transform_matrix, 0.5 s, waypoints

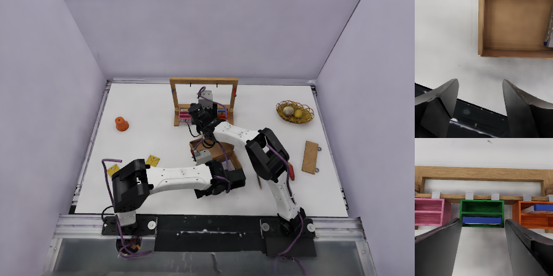R 477 25 92, 88 -1 -48, 0 -100 1, 56. L 140 11 85, 45 20 -87, 40 -92 -1, 61. Camera -149 10 974, 50 0 -87, 1 -100 1
right matrix: 0.479 0.001 0.878 0.477 0.013 -1.000 -0.006 0.025 0.878 0.015 -0.479 0.092; gripper: 0.056
left matrix: 0.799 0.399 0.450 0.140 0.343 -0.917 0.205 0.011 0.494 -0.010 -0.869 0.085; gripper: 0.061

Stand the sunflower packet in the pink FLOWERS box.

right matrix: 0.480 0.044 0.876 0.458 0.021 -0.999 0.038 -0.003 0.877 0.000 -0.481 0.178; gripper: 0.057
